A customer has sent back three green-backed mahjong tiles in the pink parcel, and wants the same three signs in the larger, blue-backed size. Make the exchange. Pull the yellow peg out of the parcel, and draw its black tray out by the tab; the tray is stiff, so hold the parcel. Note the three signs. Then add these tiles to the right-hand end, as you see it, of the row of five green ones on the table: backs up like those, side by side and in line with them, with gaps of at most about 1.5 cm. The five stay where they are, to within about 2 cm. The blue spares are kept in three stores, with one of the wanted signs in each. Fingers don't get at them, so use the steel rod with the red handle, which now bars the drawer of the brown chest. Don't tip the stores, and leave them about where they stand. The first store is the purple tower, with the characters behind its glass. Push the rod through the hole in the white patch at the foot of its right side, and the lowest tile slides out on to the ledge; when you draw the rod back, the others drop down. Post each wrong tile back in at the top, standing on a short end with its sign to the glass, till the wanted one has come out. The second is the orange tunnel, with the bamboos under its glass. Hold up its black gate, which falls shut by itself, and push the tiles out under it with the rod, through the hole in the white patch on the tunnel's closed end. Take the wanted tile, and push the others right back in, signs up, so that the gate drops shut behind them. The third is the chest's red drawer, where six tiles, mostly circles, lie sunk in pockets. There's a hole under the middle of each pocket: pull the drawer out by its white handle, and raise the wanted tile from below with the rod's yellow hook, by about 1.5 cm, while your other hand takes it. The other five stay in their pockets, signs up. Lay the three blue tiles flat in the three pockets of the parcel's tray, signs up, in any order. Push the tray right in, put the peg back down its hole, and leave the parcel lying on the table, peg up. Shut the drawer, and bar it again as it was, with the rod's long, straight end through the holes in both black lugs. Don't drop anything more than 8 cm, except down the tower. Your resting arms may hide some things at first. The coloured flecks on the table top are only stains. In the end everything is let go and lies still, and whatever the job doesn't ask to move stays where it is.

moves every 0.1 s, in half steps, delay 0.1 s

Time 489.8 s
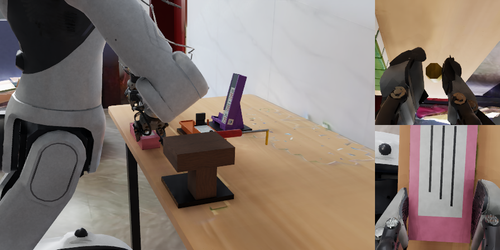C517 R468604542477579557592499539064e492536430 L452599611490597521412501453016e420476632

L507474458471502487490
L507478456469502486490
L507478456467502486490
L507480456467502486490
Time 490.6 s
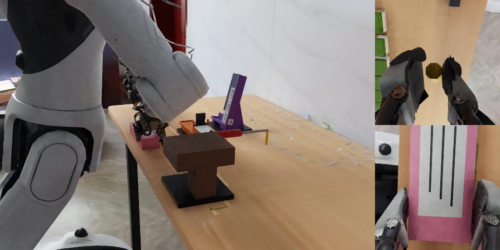C517 R468604542477579557592499539064e492536430 L455588592510596474409499458016e393476631

L505488458467502486490
L504492459469502486490
L500494460468502488490
L502496459468502488490
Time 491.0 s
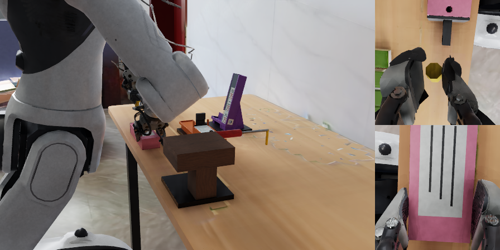C517 R468604542477579557592499539064e492536430 L457584583520585452408500461016e390477630

L500500458468502488490
L500502458468504488490
L497504461469504491490
L494506477483502495490
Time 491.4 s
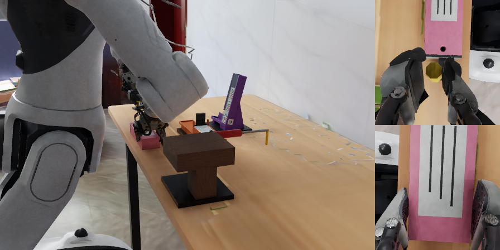C517 R468604542477579557592499539064e492536430 L459583575527570434408500462016e395477631

L493506481487502496490
L499502475481502494490
L497504476483504495490
L496504484489502496490
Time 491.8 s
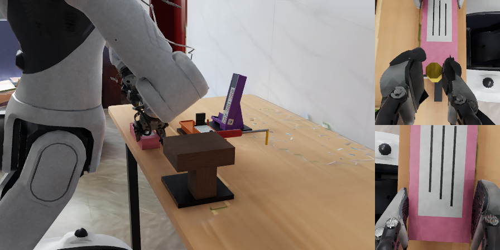C517 R468604542477579557592499539064e492536430 L459583569530557424407500464016e403478632

L499508491494500498490
L500514494496500499490
L499514496
L499514496496500499490
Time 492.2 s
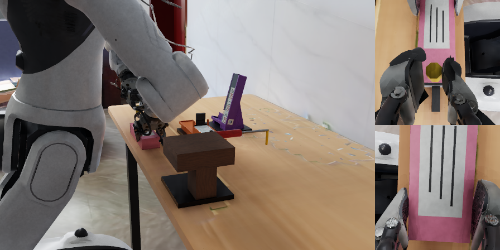C517 R468604542477579557592499539064e492536430 L459584567530553421407500464016e408480632

L499512496
L499510498
Le513500500
hold
